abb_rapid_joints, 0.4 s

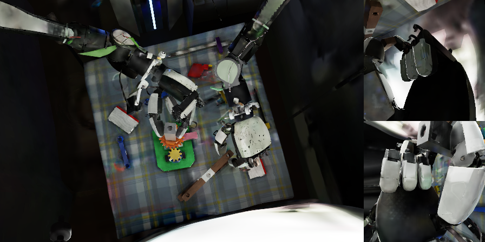R joints -26 -75 49 -133 -29 -21, 502 -42 157, 71 -23 -66, -32 -95 -2, 24, tips 39 99 71, 40 48 77, 22 77 8, 37 76 -6, 51 75 -20. L joints 26 -82 78 90 54 -73, 582 88 61, 45 -74 -50, 86 51 1, 17, tips 45 -89 66, 42 -45 68, 27 -70 9, 41 -69 -5, 55 -66 -17. Camera 666 -52 1104, -19 5 -98, 23 97 0
T_ROB_R: MoveAbsJ [-26.4,-75.0,48.8,-132.8,-29.0,-21.3], vmax, fine, tool0;
T_ROB_R: g_MoveTo 23.9;
T_ROB_R: Set_thumb [39.3,98.9,71.0];
T_ROB_R: Set_index [40.5,48.5,77.1];
T_ROB_R: Set_middle [21.8,77.4,7.5];
T_ROB_R: Set_ring [37.4,75.9,-5.5];
T_ROB_R: Set_little [51.1,75.0,-19.6];
T_ROB_L: MoveAbsJ [26.0,-81.9,77.7,90.0,53.7,-73.3], vmax, fine, tool0;
T_ROB_L: g_MoveTo 16.6;
T_ROB_L: Set_thumb [45.1,-89.2,65.7];
T_ROB_L: Set_index [42.3,-44.9,68.1];
T_ROB_L: Set_middle [26.6,-70.1,8.6];
T_ROB_L: Set_ring [41.1,-68.6,-4.9];
T_ROB_L: Set_little [55.0,-66.2,-17.4];

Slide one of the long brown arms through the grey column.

T_ROB_R: MoveAbsJ [-26.4,-75.0,48.8,-132.3,-29.7,-21.8], vmax, fine, tool0;
T_ROB_R: g_MoveTo 8.9;
T_ROB_R: Set_thumb [39.3,99.1,71.0];
T_ROB_R: Set_index [40.5,48.0,77.3];
T_ROB_L: MoveAbsJ [26.2,-74.2,75.3,89.2,46.2,-72.1], vmax, fine, tool0;
T_ROB_L: g_MoveTo 0.2;
T_ROB_L: Set_thumb [45.1,-89.3,65.8];
T_ROB_L: Set_index [42.3,-44.1,68.3];
